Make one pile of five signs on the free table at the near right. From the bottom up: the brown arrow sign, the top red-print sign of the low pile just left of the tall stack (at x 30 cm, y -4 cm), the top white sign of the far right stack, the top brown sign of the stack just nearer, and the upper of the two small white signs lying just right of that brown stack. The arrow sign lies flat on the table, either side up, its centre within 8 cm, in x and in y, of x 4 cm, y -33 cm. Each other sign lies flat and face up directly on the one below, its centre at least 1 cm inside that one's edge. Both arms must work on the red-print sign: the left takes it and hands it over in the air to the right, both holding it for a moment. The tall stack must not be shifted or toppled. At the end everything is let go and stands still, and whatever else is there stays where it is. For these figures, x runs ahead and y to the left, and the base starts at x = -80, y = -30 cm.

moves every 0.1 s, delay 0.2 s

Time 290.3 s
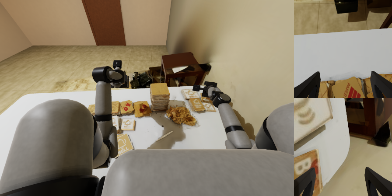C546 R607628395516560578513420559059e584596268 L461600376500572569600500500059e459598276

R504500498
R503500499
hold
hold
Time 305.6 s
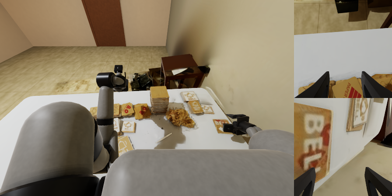C546 R627640340490559580492419558059e586602232 L462606377499572569600501500037e461599274

R499506500 Le507501500
R498506500 Le507501500
R494505495499498500500 L503499500
R490505492
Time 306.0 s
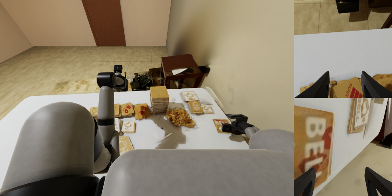C546 R627641341490558581492418557059e586602232 L462606377499572569600501501037e462599274

R487505488499496500500
R486505485499496500500
R486505484499496501500
R487506483499497501500
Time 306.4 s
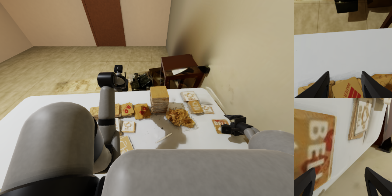C546 R623641339486558581488418556059e585602230 L462606377499572569600501501037e463599275

R486505484499497500500
R486506483499497500500
R486506483499496501500
R486505483499496501500
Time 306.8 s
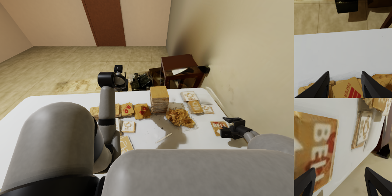C546 R618641334482557580486418556059e583602225 L462606377499572569600501500037e463599274

R486505484499497501500 L501501499501503501500
R486506484499497501500 L502502499502505503500
R485506484499497501500 L502505499503510507500
R485505484499497500500e486503492 L504507500504515509500
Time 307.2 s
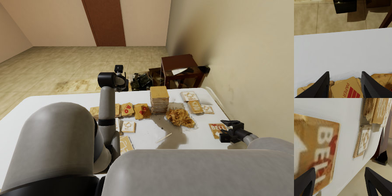C546 R613641329477557579483418554059e581601221 L463606377501571570600502497037e460599273

R484506484499496500500e485503494 L504508499505517510500
R485506485499497501500 L503509498505517511500
R486506485498497500500 L504509497505517511500
R485505485499497500500 L503509498505517511500
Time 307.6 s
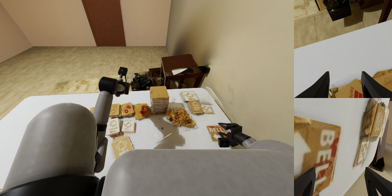C546 R607641325473556578481417553059e578602219 L467608377508567574596515476037e447596268

R485505485499496500500e486502495 L502508499505517511500
R485505485499497501500e484503497 L502509499505517511500
R485505487499497501500 L502508499505516511500
R484506487498497500500 L501509499505516512500
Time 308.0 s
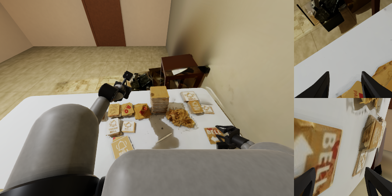C546 R602641320469555577478417551059e574602216 L471611377519562576584530455037e434589263

R484506486498497500500 L501509499505517511500
R484506486498497500500e483503498 L501508500505517511500
R483506487498496500500e482504501 L501505502506516512500
R485505488499497500500 L502505502506517511500
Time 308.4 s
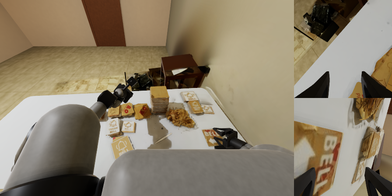C546 R595641316465555575475417550059e570603214 L473616375528561574566544439037e426582261

R485505488498497500500 L501505501506517511500
R484506487498497500500 L500506501505516511500
R483505488499497500500 L503506501505517511500
R482506488499496500500 L502505502506517511500
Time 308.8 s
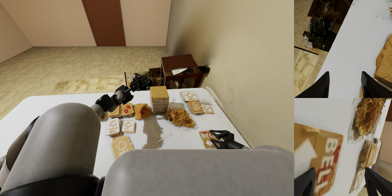C546 R590641313462556574473417549059e566603213 L477619375538560571543557429037e422577262

R480506488499496501500 L502505502506517511500
R480506489498496501500 L502505501506517510500
R479506488498496501500 L502505502506517510500
R480506489498496501500e488499496 L502505502506516511500
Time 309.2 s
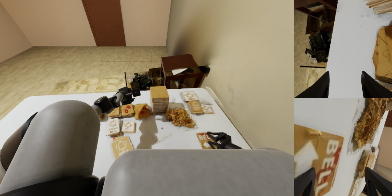C546 R584641310459555572470417546059e563603211 L480622374547560565516567427037e421574264

R480506489498496501500e487499496 L504505502505516511500
R480506489499496501500 L506503502506517509500
R482506489499496501500 L505503503506517509500
R484506489498497501500 L505504502506517510500
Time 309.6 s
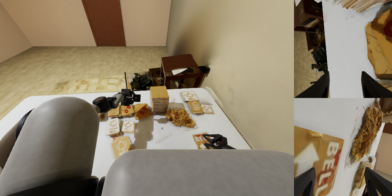C546 R579641308455555570468417545059e560603210 L481626374551563559492572431037e421572266

R490500492 L507504502506517510500
R493494495 L506503502506517509500
R499485494 L505503502505517509500
R504477493500499500500 L506503502506517509500
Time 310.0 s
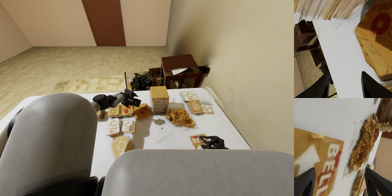C546 R574640305452555568468416545059e558602207 L484630373557566549463574443037e424572271

R511482487501499500500 L509504507505513507500
R512490485501498501500 L511505509503508504500
R510494485501498502500 L512504508503506502500
R509495488501498502500e504498499 L510502507503505501500
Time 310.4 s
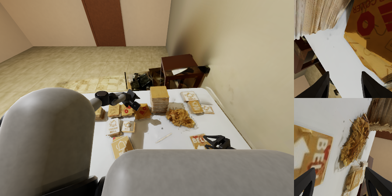C546 R577632301450553569467415542059e561599204 L487634374557571542446571455037e428572277

R506495490e502499500 L506502506502503501500
R505497494501500501500 L505501506
R504498495 L506500505
R504499496500500501500 L505500505
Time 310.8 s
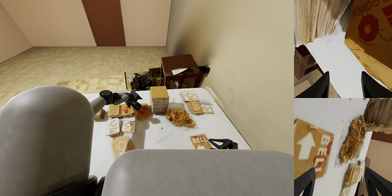C546 R579630297448551568468414540059e563598203 L490636375557571541442570459037e432574280

R504497496 L505501505
R503497496501499501500 L504501506
R503498496 L504500505
R502500497 L503498504
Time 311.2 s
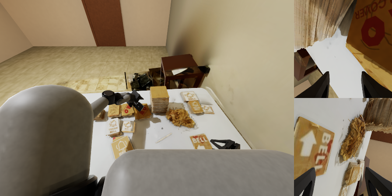C546 R580629296447550568468414539059e563598203 L492638377557571541442570459037e434575281

R501500498 L501497503
L499497502
L499496501
L499496502
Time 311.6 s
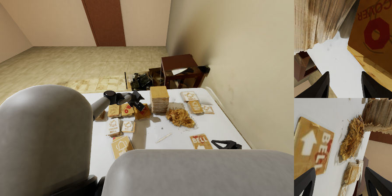C546 R581629296447550568469413539059e564598202 L493639377558571541442571459037e435576282

L498497502
L498497501
L499498500
hold
hold
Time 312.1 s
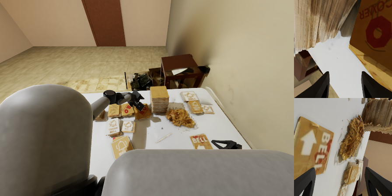C546 R581629296447550568469413539059e564598202 L493638377558570541442571459037e435575282

L499502501
L499503501
L498506501
L501505502
L501503502
L502502502
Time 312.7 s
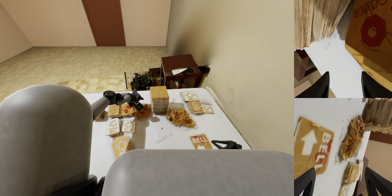C546 R581629296447550568469413539059e564598202 L492640377558571541442571459037e435576282

L501503501
L501505501
L501505501
L502505501
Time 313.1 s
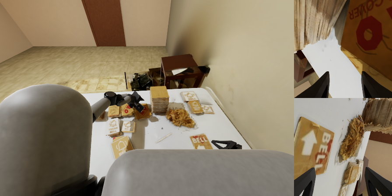C546 R581629296447550568469413539059e564598202 L492642377558571541442571460037e437576283

L501504501
L501505501
L500500500
L500500500
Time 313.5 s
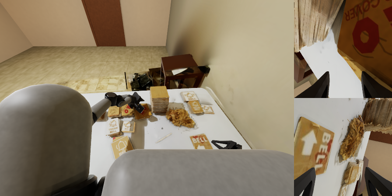C546 R581629296447550568469413539059e564598202 L493643378558570541442571460037e438577283

hold
hold
hold
L499499500
